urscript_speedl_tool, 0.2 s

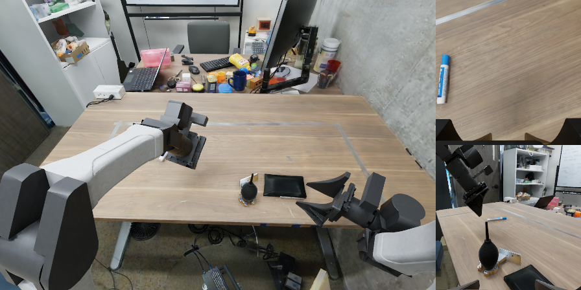R 248 521 300, -79 0 61, 61 0 79, 74. L -99 523 411, 18 83 53, 93 4 -38, 44. Camera 633, 0 72 69, 100 0 0

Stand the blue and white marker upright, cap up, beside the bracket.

speedl(in_tool([0.000, 0.000, 0.000, 0.00, 0.00, 0.00]), a=5) # right
rq_move(0) # right
speedl(in_tool([0.036, -0.100, 0.043, -0.02, -0.02, -0.04]), a=5) # left
rq_move(103) # left
